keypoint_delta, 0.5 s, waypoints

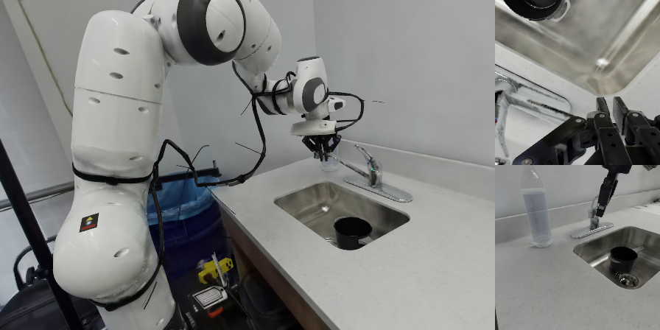R 227 308 846, 14 97 22, -86 0 52, 13. Camera 440, -5 33 94, 99 16 0

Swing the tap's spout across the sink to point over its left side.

R488432452558501466440501536
